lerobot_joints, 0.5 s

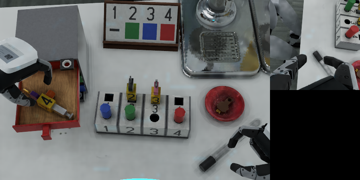R joints 48 -76 -9 -8 0 -33 -9, 218 -186 130, 2 69 -72, 99 6 9, 32, tips 11 109 169, 8 162 177, -1 112 105, -22 117 102, -41 128 102. L joints -43 75 -31 40 13 -56 -28, 345 227 176, -16 -30 -94, 85 -52 2, 43, tips 13 105 165, 20 170 178, 17 111 102, 38 117 97, 57 126 94. Camera -18 -4 843, 48 3 -88, 2 -100 -3
{"right_j1.pos": 48.3, "right_j2.pos": -76.0, "right_j3.pos": -8.5, "right_j4.pos": -8.0, "right_j5.pos": 0.4, "right_j6.pos": -33.4, "right_j7.pos": -9.1, "right_grip.pos": 34, "right_thumb_x.pos": 11.4, "right_thumb_y.pos": 108.7, "right_thumb_z.pos": 169.4, "right_index_x.pos": 7.6, "right_index_y.pos": 162.0, "right_index_z.pos": 176.9, "right_middle_x.pos": -1.2, "right_middle_y.pos": 112.1, "right_middle_z.pos": 104.5, "right_ring_x.pos": -21.9, "right_ring_y.pos": 117.0, "right_ring_z.pos": 101.9, "right_little_x.pos": -41.1, "right_little_y.pos": 127.6, "right_little_z.pos": 102.2, "left_j1.pos": -42.7, "left_j2.pos": 75.0, "left_j3.pos": -31.0, "left_j4.pos": 39.8, "left_j5.pos": 12.6, "left_j6.pos": -56.0, "left_j7.pos": -27.7, "left_grip.pos": 45, "left_thumb_x.pos": 13.5, "left_thumb_y.pos": 104.7, "left_thumb_z.pos": 164.6, "left_index_x.pos": 19.6, "left_index_y.pos": 169.8, "left_index_z.pos": 177.6, "left_middle_x.pos": 17.0, "left_middle_y.pos": 111.5, "left_middle_z.pos": 101.7, "left_ring_x.pos": 37.8, "left_ring_y.pos": 117.2, "left_ring_z.pos": 96.8, "left_little_x.pos": 57.0, "left_little_y.pos": 125.6, "left_little_z.pos": 93.5}

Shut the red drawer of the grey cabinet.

{"right_j1.pos": 48.3, "right_j2.pos": -76.0, "right_j3.pos": -8.5, "right_j4.pos": -8.0, "right_j5.pos": 0.4, "right_j6.pos": -33.4, "right_j7.pos": -9.1, "right_grip.pos": 39, "right_thumb_x.pos": 11.4, "right_thumb_y.pos": 108.8, "right_thumb_z.pos": 169.4, "right_index_x.pos": 7.6, "right_index_y.pos": 161.6, "right_index_z.pos": 176.8, "right_middle_x.pos": -1.2, "right_middle_y.pos": 112.1, "right_middle_z.pos": 104.5, "right_ring_x.pos": -21.9, "right_ring_y.pos": 117.0, "right_ring_z.pos": 101.7, "right_little_x.pos": -41.1, "right_little_y.pos": 127.6, "right_little_z.pos": 102.1, "left_j1.pos": -12.0, "left_j2.pos": 90.3, "left_j3.pos": -13.2, "left_j4.pos": 40.6, "left_j5.pos": 22.0, "left_j6.pos": -73.9, "left_j7.pos": 4.6, "left_grip.pos": 45, "left_thumb_x.pos": 13.5, "left_thumb_y.pos": 105.1, "left_thumb_z.pos": 164.5, "left_index_x.pos": 19.6, "left_index_y.pos": 169.2, "left_index_z.pos": 177.5, "left_middle_x.pos": 17.0, "left_middle_y.pos": 111.5, "left_middle_z.pos": 101.6, "left_ring_x.pos": 37.8, "left_ring_y.pos": 117.2, "left_ring_z.pos": 96.8, "left_little_x.pos": 57.0, "left_little_y.pos": 125.6, "left_little_z.pos": 93.5}
